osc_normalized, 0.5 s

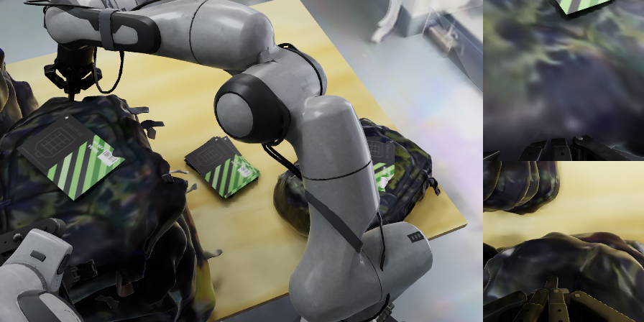R 764 -173 425, 11 34 -94, -44 -83 -35, 0. L 378 74 431, 32 -41 -85, -50 -84 22, 0. Camera -77 119 1252, 41 -43 -81, -72 -69 0

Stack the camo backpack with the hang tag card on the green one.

[-0.102, -0.077, 0.285, 0.025, 0.039, 0.003, 1.00, -0.052, -0.109, 0.346, 0.025, 0.035, 0.009, 1.00]
